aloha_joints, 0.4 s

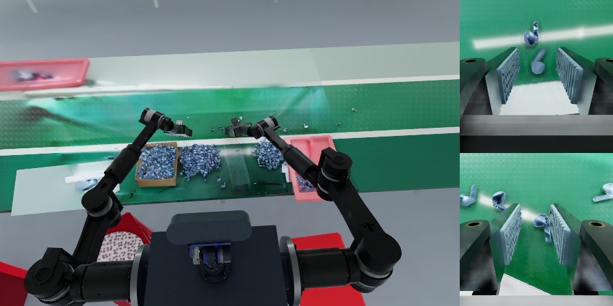R joints -14 97 -19 79 32 8, 781 -72 25, 66 27 -70, 37 -93 -1, 28. L joints 5 95 -19 103 -56 159, 745 168 30, 51 -5 -86, -12 -99 -1, 37. Camera -136 -35 1152, 56 -2 -83, -6 -100 -1
[0.093, 1.660, -0.330, 1.803, -0.977, 2.770, 0.44, -0.236, 1.692, -0.329, 1.373, 0.562, 0.147, 0.33]

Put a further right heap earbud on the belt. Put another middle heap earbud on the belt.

[0.113, 1.697, -0.270, 1.796, -0.956, 2.794, 0.26, -0.094, 1.317, -0.938, 1.228, 0.801, 0.427, 0.45]
